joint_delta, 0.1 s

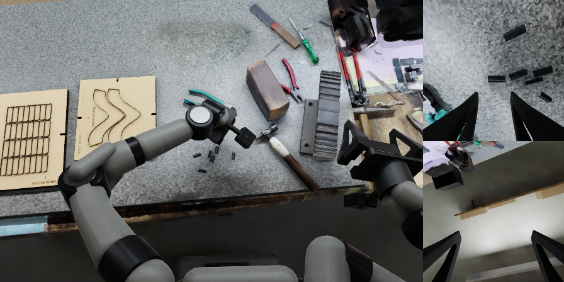R joints 32 73 126 -138 20 -48 -80, 277 -241 428, 93 1 -36, 9 96 28, 89. L joints -62 31 -71 -101 -20 25 -77, 446 28 32, 0 0 -100, -82 57 0, 39. Camera 8 39 1068, 37 1 -93, -2 -100 -2

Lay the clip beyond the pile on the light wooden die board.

L508496498506497502504501
